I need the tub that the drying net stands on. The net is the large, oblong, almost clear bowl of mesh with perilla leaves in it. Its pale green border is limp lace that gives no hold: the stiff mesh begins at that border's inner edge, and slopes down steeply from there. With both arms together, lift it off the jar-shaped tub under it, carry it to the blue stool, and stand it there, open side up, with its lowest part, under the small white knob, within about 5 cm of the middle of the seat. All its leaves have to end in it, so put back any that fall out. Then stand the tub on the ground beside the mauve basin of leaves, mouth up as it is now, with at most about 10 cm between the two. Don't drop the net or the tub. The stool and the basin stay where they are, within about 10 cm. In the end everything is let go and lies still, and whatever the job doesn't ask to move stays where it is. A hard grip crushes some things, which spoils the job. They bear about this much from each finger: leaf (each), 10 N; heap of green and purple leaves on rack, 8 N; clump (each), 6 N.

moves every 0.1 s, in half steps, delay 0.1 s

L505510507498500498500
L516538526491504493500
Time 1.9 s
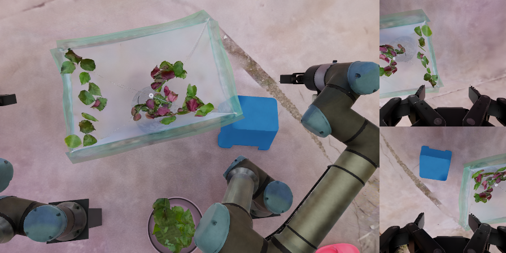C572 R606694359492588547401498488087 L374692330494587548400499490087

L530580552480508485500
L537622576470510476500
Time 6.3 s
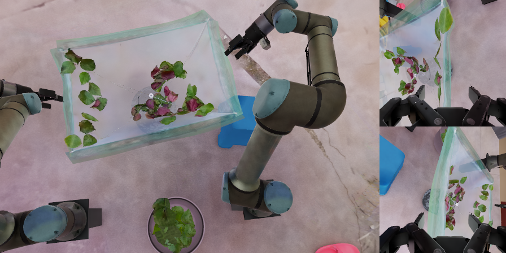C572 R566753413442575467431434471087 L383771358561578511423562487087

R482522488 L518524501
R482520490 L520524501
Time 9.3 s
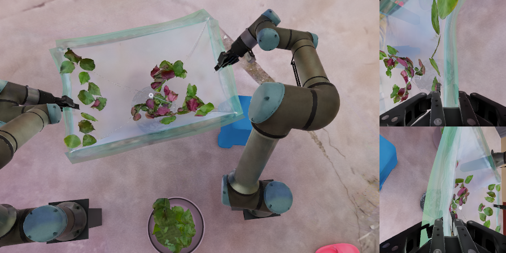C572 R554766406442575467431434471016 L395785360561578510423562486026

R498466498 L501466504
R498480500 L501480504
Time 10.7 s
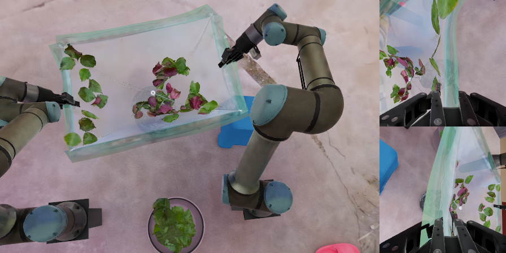C572 R559758405442575467431434471016 L400777359561578510423562486026

R572446494 L574446496
R578442493 L582442494
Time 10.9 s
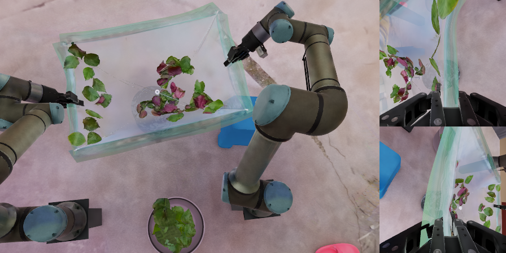C572 R565754405442575467431434471016 L406773359561578510423562486026

R578442493 L582442494
R578442493 L582442494
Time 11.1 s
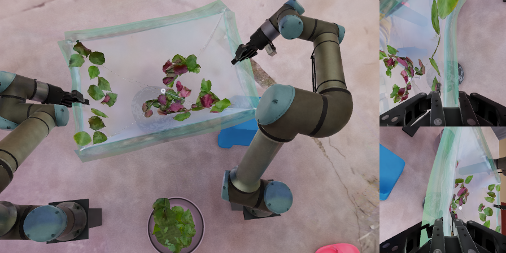C572 R572749404442575467431434471016 L413768358561578510423562486026

R578442491 L580442495
R568448492 L572448496
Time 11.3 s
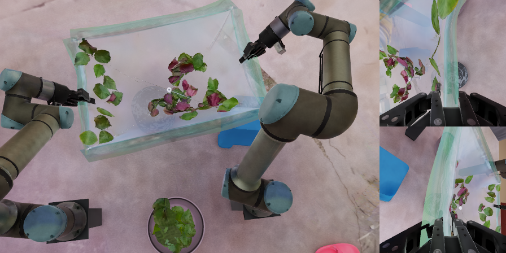C572 R580744404442575467431434471016 L420763358561578510423562486026

R560454494 L562454495
R542466496 L546464498
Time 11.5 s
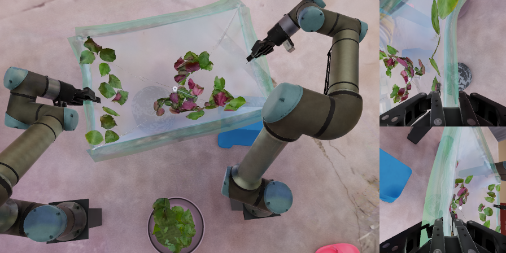C572 R586740403442575467431434471016 L427759357561578509423562486026

R532472496 L534472499
R528482496 L530480500
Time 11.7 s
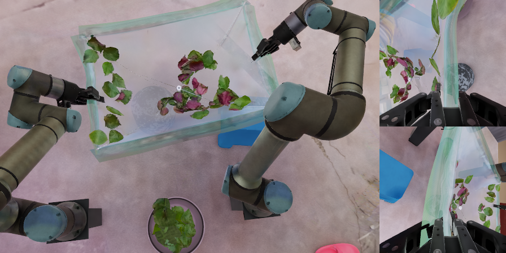C572 R590737403442575467431434471016 L431756357561578509423562486026

R528484496 L533482501
R530486498 L533484501
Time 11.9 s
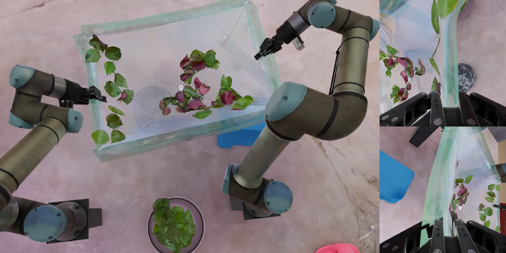C572 R592736403442575467431434471016 L433755356561578509423562486026

R528488498 L530486500
R527494494 L531492504
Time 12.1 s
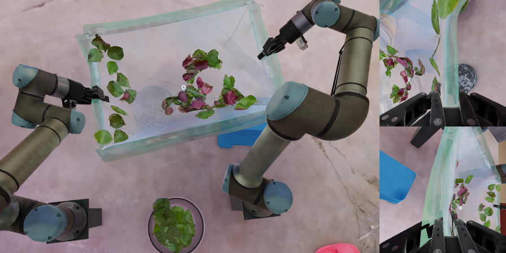C572 R595734402442575468431434471016 L436754356561578509423562486026

R529500490 L529500506
R531504488500502500490 L529504508502502500490
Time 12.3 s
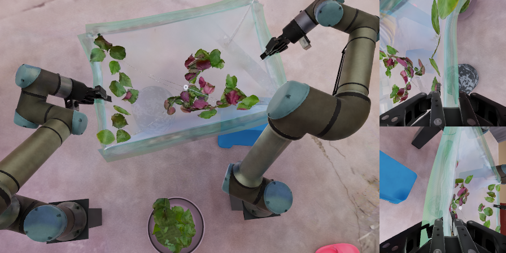C572 R598734402442575468431434471016 L439753357561578510423562486026

R529502488 L527504508502504498490
R527502488500504500490 L527506508
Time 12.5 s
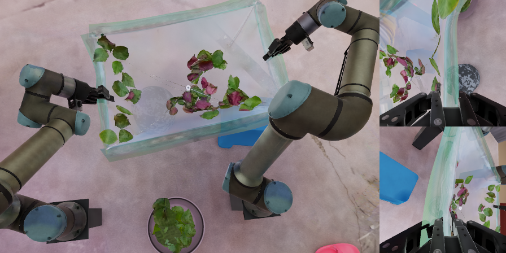C572 R601735401442575468431434471016 L441754357561578509423562487026

R529502490 L529508506
R531504490 L531508506502502500490
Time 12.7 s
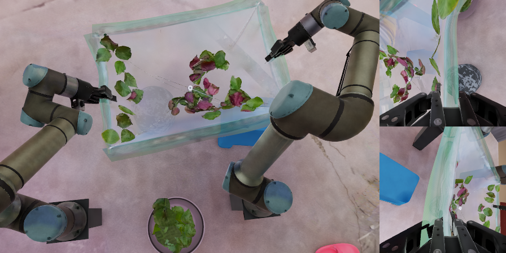C572 R603735400442575469430434472016 L444755358562578509423563488026

R527504490500502498490 L529508506
R527506488 L527510506502504500490
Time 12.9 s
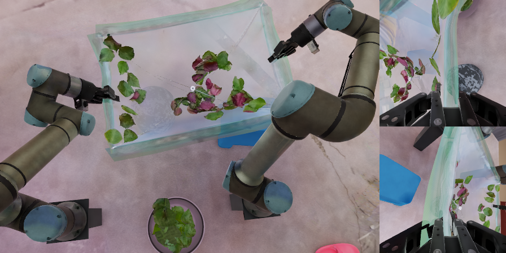C572 R606735400442575469430434472016 L446755358562578509423563488026

R527506490 L529510506
R529504490502502500490 L531508506
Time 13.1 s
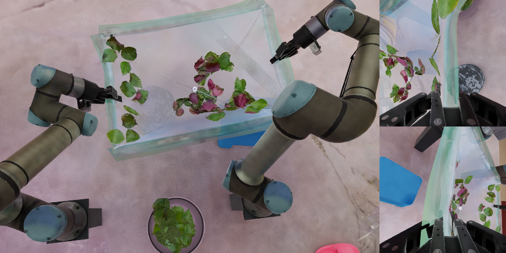C572 R609736399442575469429435473016 L448757358562578509423563489026

R527504490 L529508506500502498490
R527506488 L527508506
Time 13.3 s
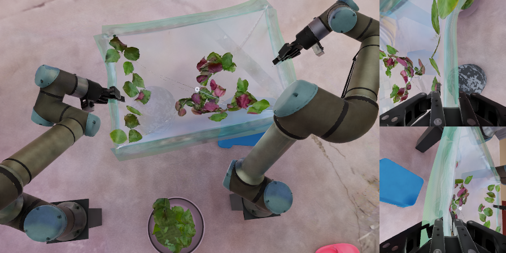C572 R612737398442576470429435473016 L451758359562578508423563490026

R529504490500502500490 L529508506500504498490
R531506490 L531508506
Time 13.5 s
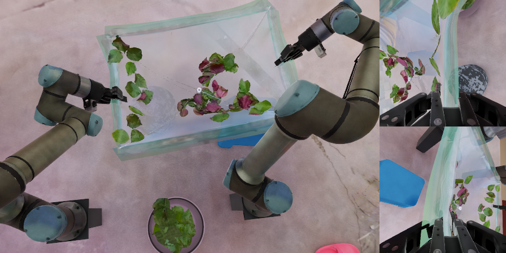C572 R614737397442576471429435473016 L453759359563577508423563490026

R529504490500504498490 L529508508
R529506490 L531508508502502500490
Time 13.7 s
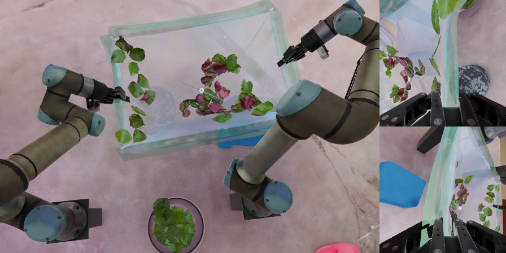C572 R617738397442576471428435474016 L456760360563577507423564491026

R529506490 L529508508
R529506490 L531508508502504498490
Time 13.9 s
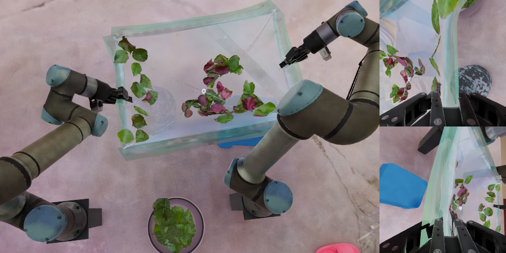C572 R619738396442576471428436475016 L458761360563577507423564491026

R529506490500502500490 L529508506
R529508490 L531510506
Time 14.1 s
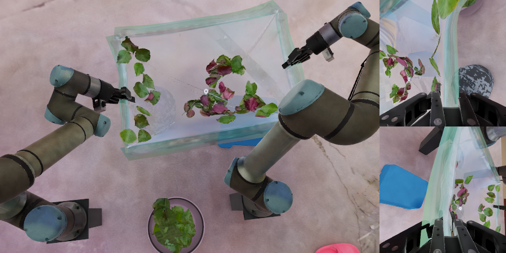C572 R623739395442577472428436475016 L461762361564577506423564492026

R529508490500504500490 L531508506502502500490
R529508490 L531508508
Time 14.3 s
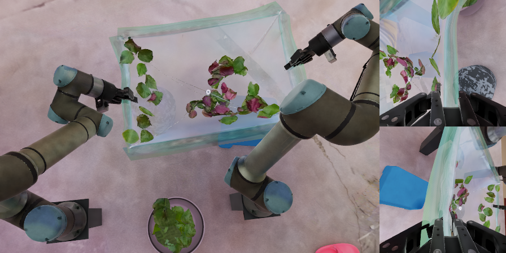C572 R625739394442577472427436476016 L464763361564577506424564492026

R529508490 L529508508502504498490
R529506490500502500490 L531508508
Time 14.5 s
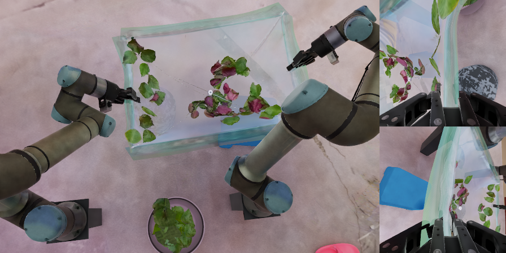C572 R628740393442577473427436476016 L466765361564577506424564493026

R529508490 L531508508
R531508492500502498490 L533508505500502500490
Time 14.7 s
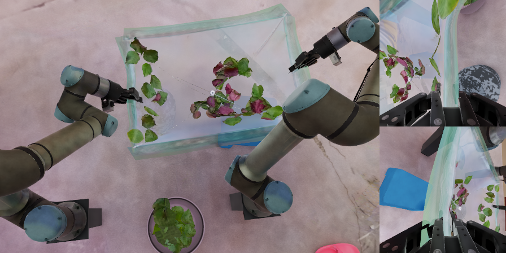C572 R631741393442577473427436477016 L469766362565576505424565494026

R529508492 L529508508502502500490
R529508490500502500490 L529508508502504500490
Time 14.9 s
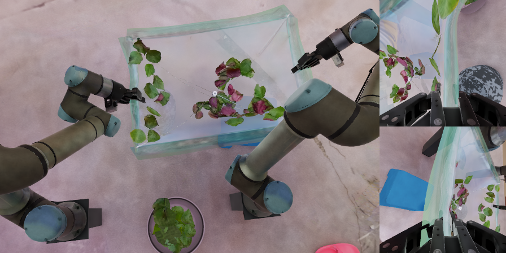C572 R634741392442577474426437477016 L472767362565576505424565494026

R529508490 L531508508
R529508490500504500490 L531510508
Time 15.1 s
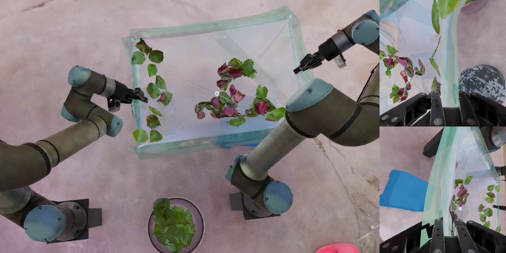C572 R636742391442577474426437477016 L474768363565576505424565495026

R527508492 L531510506500502498490
R527506492 L529508506
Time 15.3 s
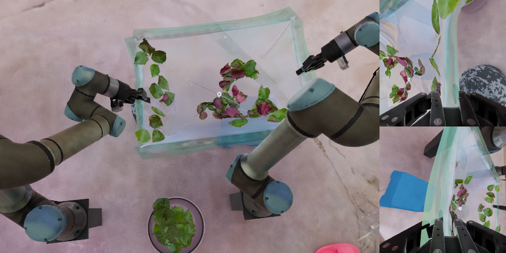C572 R639743390442577475426437478016 L477769363565576504424565496026

R529508490500502500490 L531508506502504498490
R531508490 L533508507
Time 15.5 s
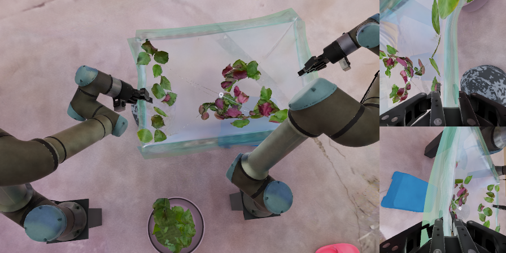C572 R641743390442577475425437479016 L478770364565576504424565496026

R529508490502502498490 L531508508
R529508490500502498490 L531508506500502498490
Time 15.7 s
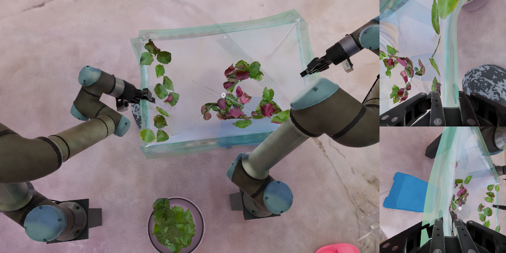C572 R645744389442578476425437479016 L482771364566575503425566497026

R529508490 L531508508
R529506490500502500490 L533508507500504498490
